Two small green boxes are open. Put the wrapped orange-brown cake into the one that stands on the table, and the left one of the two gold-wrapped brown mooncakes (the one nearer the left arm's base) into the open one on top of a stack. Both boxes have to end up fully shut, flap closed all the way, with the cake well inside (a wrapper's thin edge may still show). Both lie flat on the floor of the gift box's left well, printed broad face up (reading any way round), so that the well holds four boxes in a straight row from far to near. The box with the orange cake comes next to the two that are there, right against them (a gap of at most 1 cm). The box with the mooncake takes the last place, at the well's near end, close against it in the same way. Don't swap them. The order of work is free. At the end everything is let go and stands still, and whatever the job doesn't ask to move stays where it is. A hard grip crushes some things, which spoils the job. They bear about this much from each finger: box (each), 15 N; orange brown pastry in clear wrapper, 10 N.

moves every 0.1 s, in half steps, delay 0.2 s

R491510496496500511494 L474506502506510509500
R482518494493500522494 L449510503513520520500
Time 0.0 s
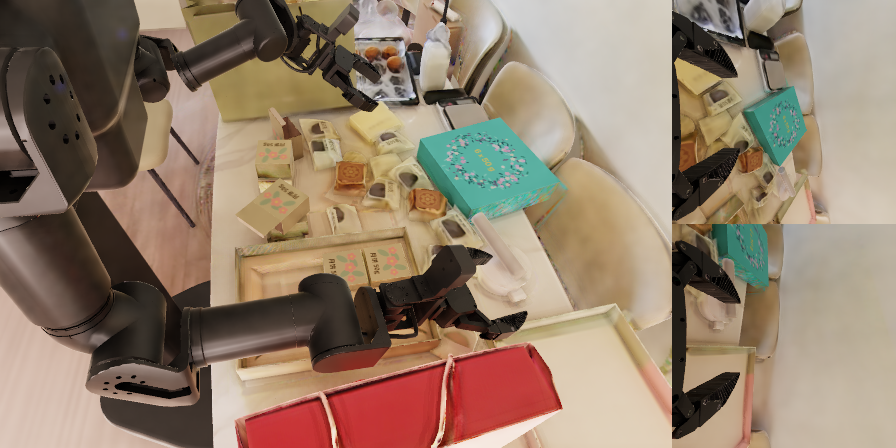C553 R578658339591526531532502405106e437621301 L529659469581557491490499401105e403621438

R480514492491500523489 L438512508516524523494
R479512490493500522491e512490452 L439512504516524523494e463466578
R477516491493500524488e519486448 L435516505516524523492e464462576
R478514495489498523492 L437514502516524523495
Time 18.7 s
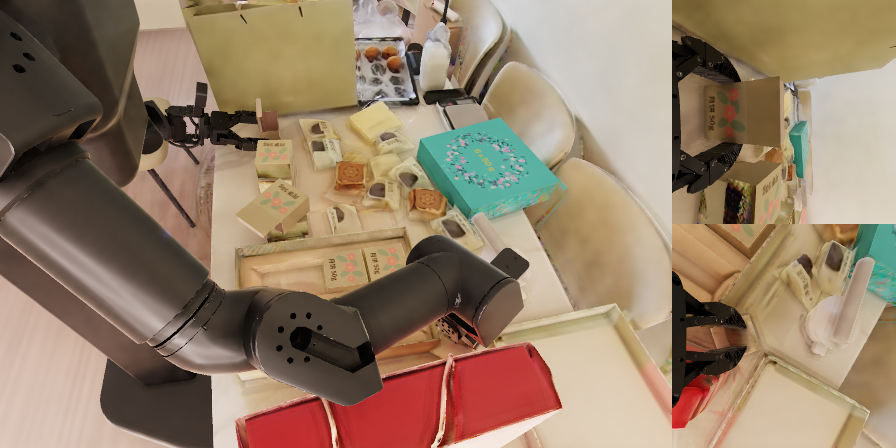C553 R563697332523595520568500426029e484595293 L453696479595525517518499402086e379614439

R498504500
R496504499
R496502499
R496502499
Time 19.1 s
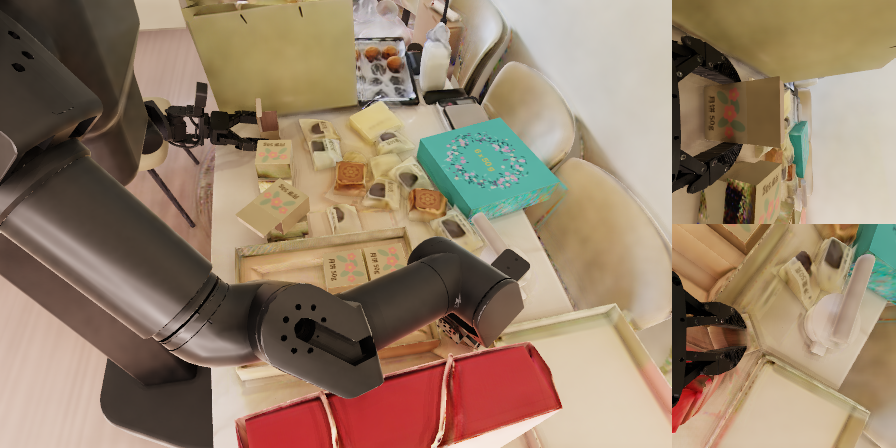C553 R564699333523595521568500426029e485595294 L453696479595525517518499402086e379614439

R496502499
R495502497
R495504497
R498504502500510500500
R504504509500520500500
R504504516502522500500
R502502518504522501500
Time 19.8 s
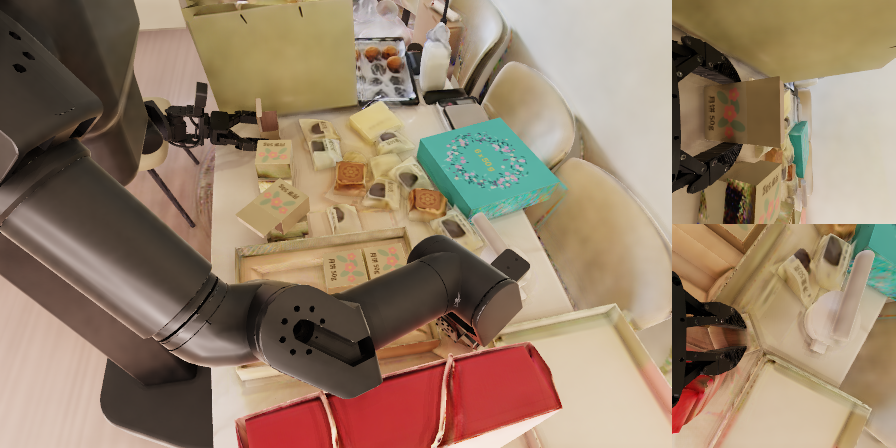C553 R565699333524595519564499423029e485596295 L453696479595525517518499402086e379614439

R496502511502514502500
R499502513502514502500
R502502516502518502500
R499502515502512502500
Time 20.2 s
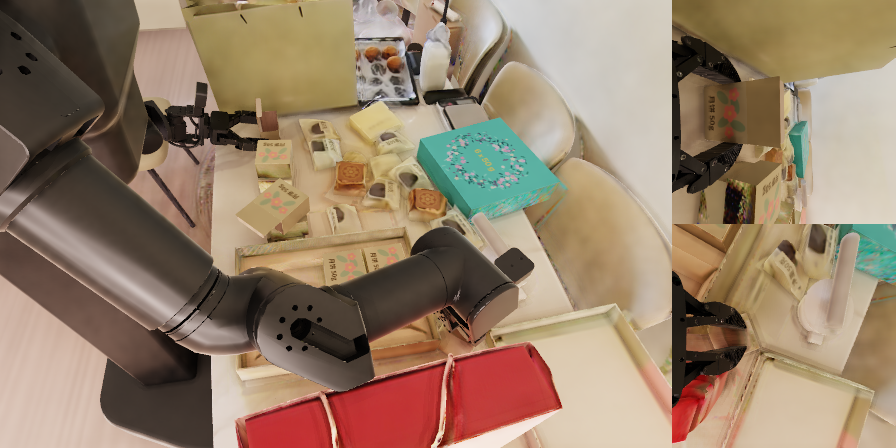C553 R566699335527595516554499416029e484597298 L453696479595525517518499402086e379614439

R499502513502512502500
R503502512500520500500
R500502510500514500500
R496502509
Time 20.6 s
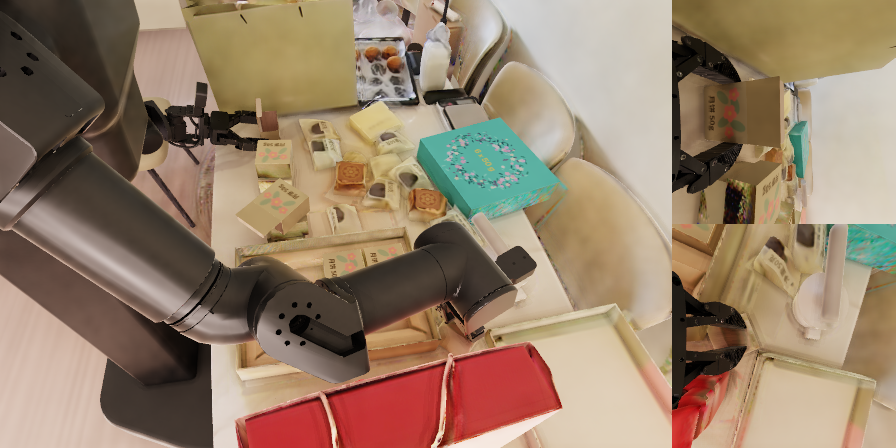C553 R567699337529595513544499410029e484598301 L453696479595525517518499402086e379614439

hold
hold
R500500500
hold
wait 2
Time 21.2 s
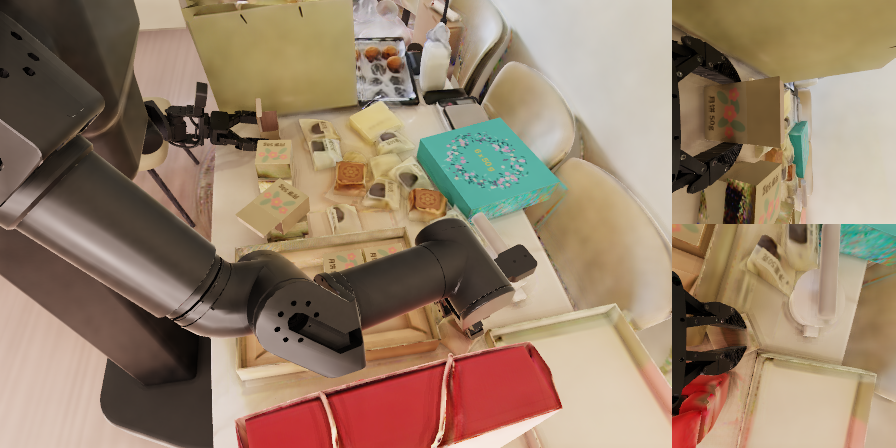C553 R567699338529595512541499409029e484599303 L453696479595525517518499402086e379614439

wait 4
R500490500500492500507
R498480500498484500507
R501480496496472501522
R505484497498464500519
R506488492496460501530
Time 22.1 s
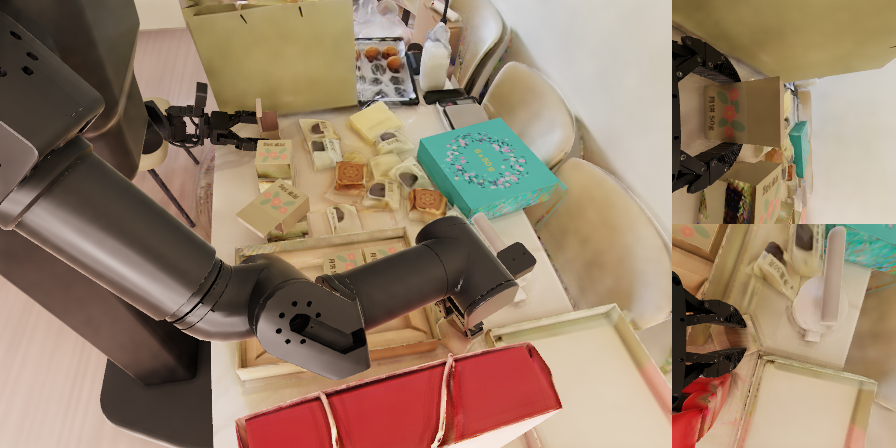C553 R565697338526595515548500412036e485598302 L453696479595525517518499402086e379614439

R503490493496460501522
R505492493496478499514
R506496490498494498505
R506496501
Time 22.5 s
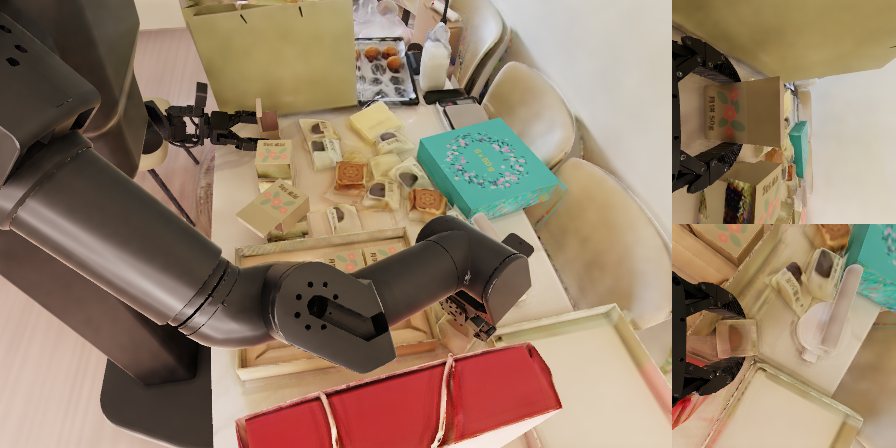C553 R565695338520596520569501427066e488593299 L453696479595525517518499402086e379614439

R506496501
R504498499
R504498499
hold
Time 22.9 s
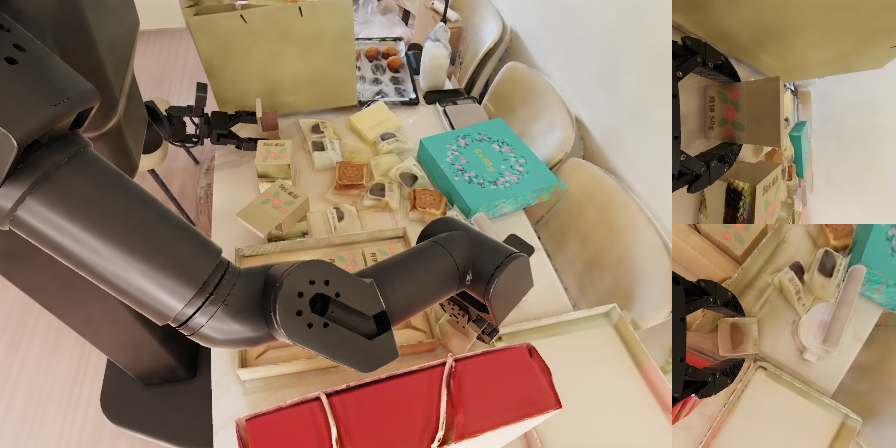C553 R565695337520596520570501428068e488593299 L453696479595525517518499402086e379614439

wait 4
R502516502498496500496
R503528503498492500500
R497528505
R498522502
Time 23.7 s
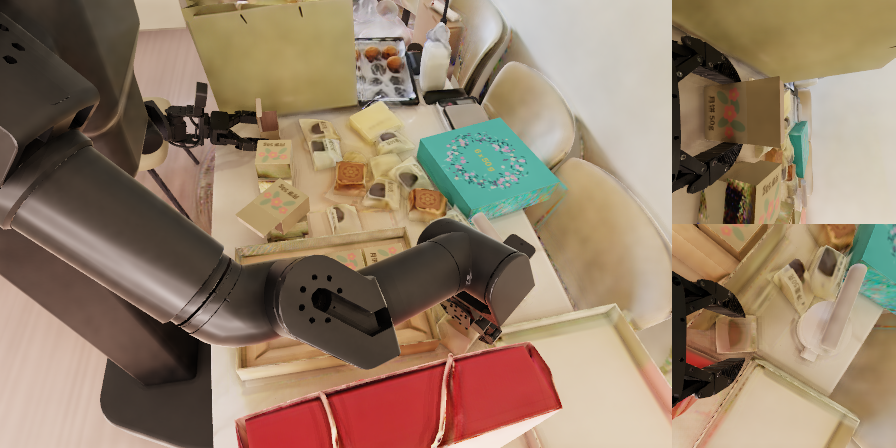C553 R566697337520596520571500430067e489593300 L453696479595525517518499402086e379614439

R501520504
R499518504
R498512502
R500512502
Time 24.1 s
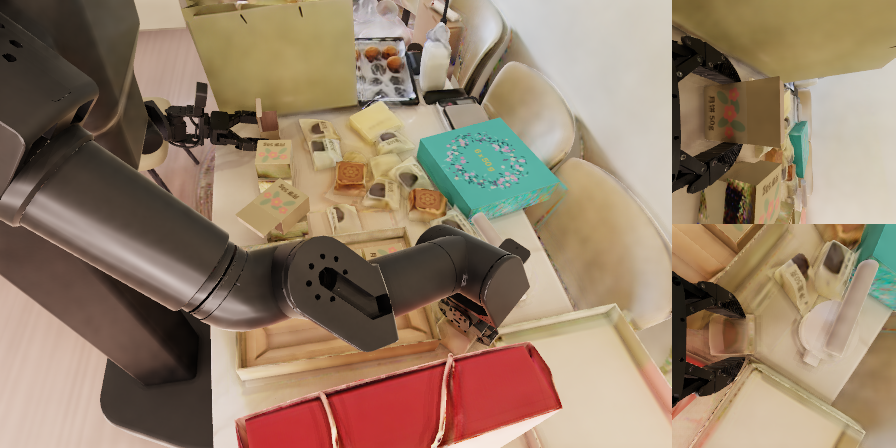C553 R567701338519596520572499431065e489593305 L453696479595525517518499402086e379614439

R501514504
R499516504
R498514502
R498508500500500500495
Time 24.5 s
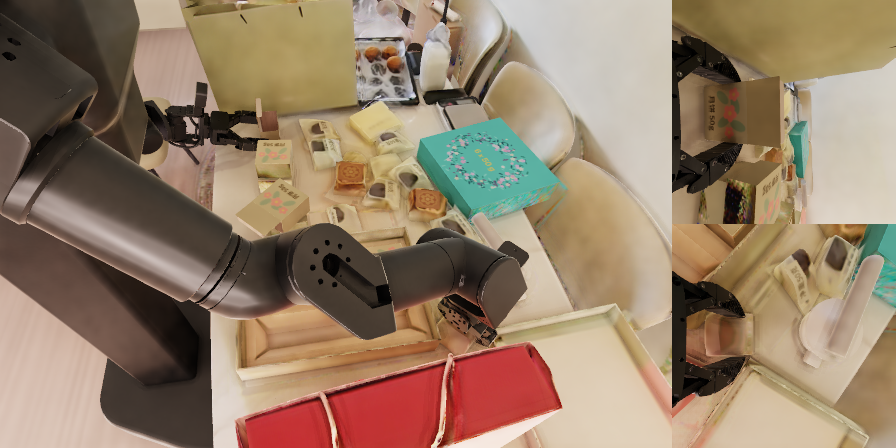C553 R567703338519596520572499431065e490593308 L453696479595525517518499402086e379614439

R498504500500500500495
R498502500500500500495
R498502498500500500495
R496502499500500500495
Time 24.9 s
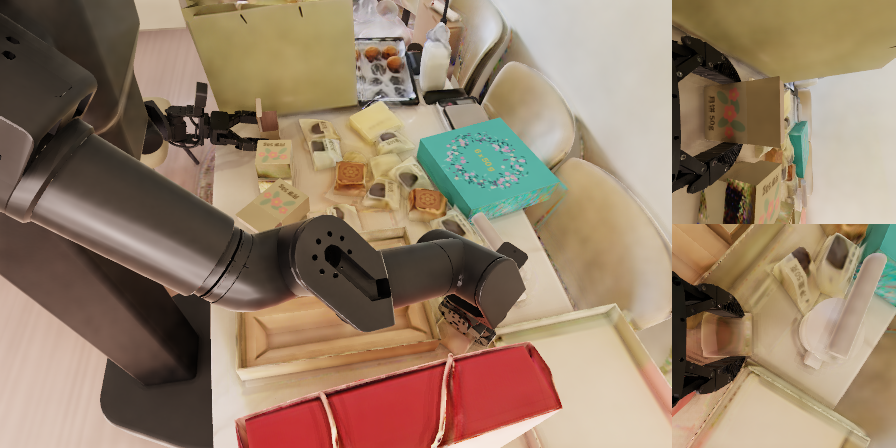C553 R567704339520596520572499431061e490593310 L453696479595525517518499402086e379614439

R496504499500500500495
R498502500500502502495
R500500502500502502495
R501498504
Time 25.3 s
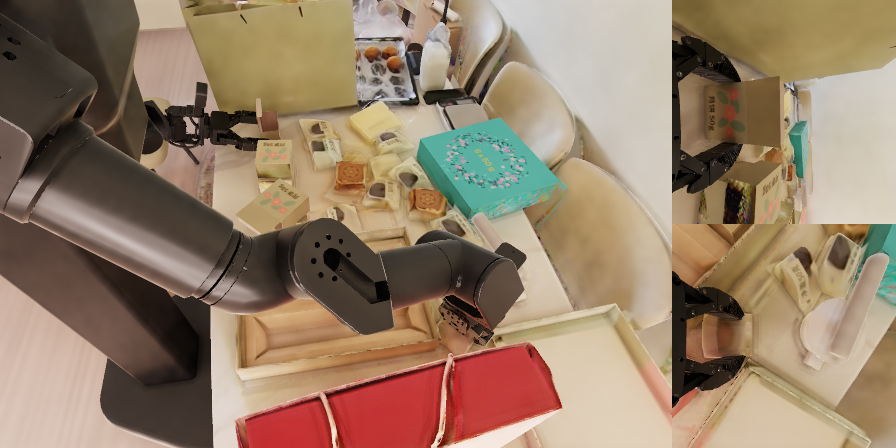C553 R567705338520596519572499431055e490593310 L453696479595525517518499402086e379614439

hold
hold
hold
hold
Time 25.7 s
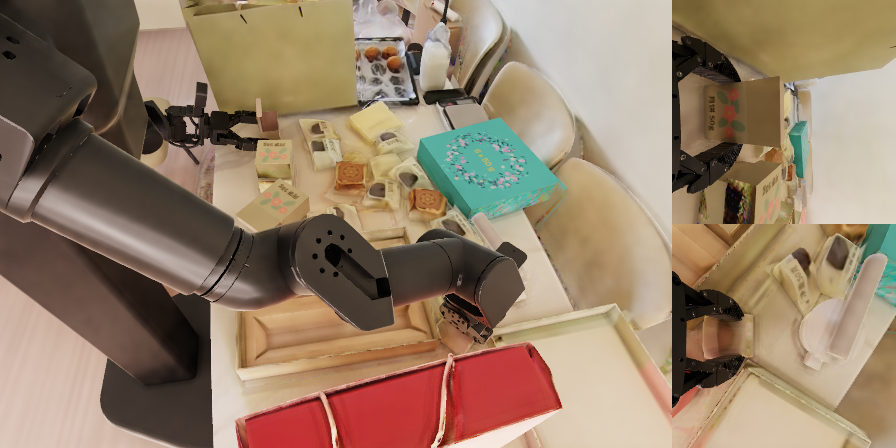C553 R567705339519596520572500431052e490593311 L453696479595525517518499402086e379614439

hold
hold
hold
hold
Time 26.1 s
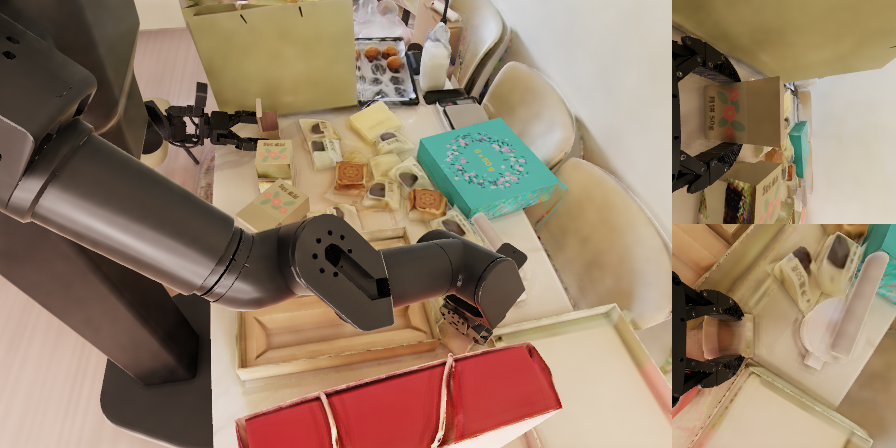C553 R567705339519596520572500431052e490593311 L453696479595525517518499402086e379614439

hold
R500500502500500500495
R500500502500500500495
R500500502500498498495
R500500500500498498495
R500500498500500500495
hold
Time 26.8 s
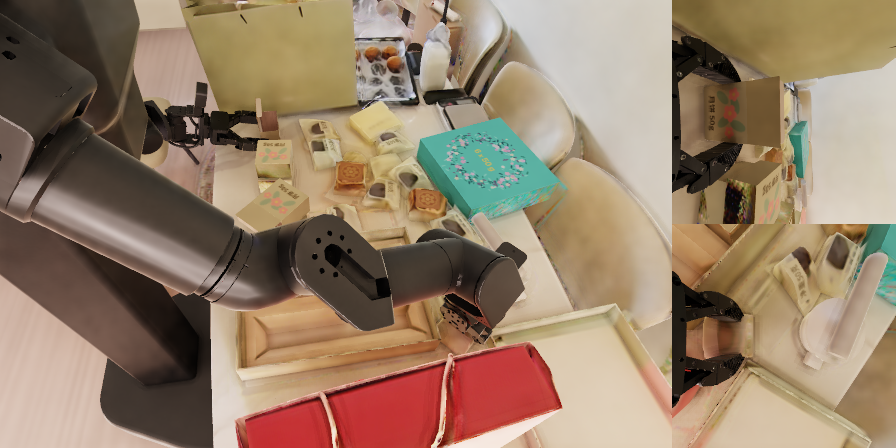C553 R567705339520596520572499431048e490593311 L453696479595525517518499402086e379614439

R500500498500500500507
hold
hold
hold
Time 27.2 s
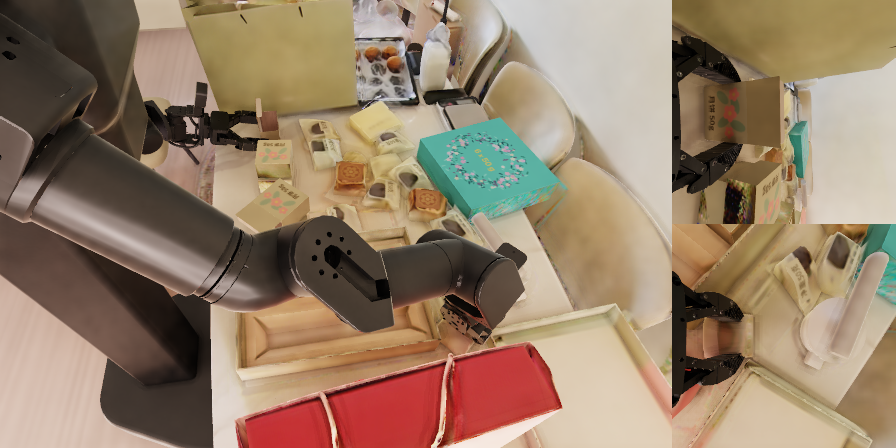C553 R567705339519596520572499431047e490593310 L453696479595525517518499402086e378613439

hold
R499454504504496499500 L502452498
R499408506508494498500 L501406496
R500386510511490493500 L495378487e374386541
R488390519513488495500 L496380481
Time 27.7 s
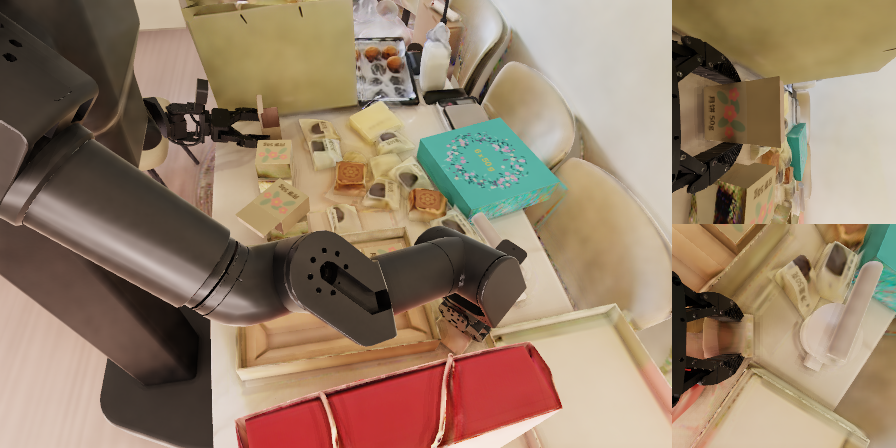C553 R566699339518596521573501432047e489593303 L454691480595524519520500402086e372608441

R463400527519482494500 L503390477
R451406530525478492500 L509400467
R434414527525478492500 L520416446497518495500
R433414530525478492500 L527428430493532489500
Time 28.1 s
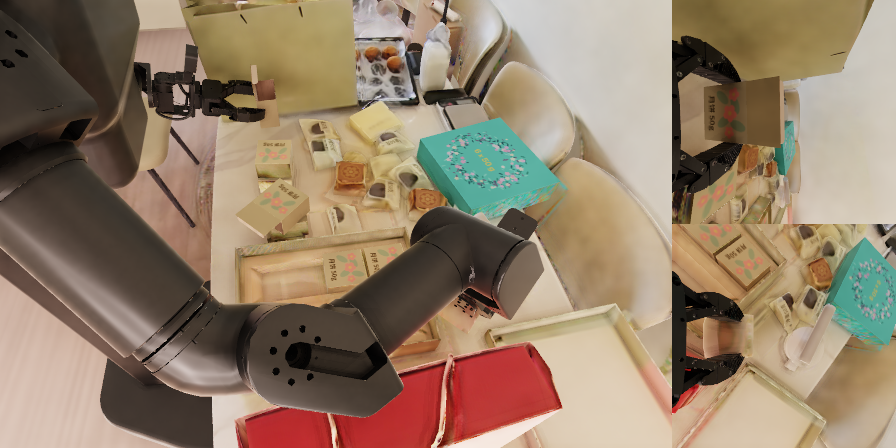C553 R561678343520592534580505440047e485590284 L455668477595524518519500402086e353589448

R443426527521482493500 L530450434494532491500
R453438521517484494500 L528466436494526493500
R457444520515486494500 L528472434494524493500e503502505
R474464510510490498500 L518484455497516495500e502504498
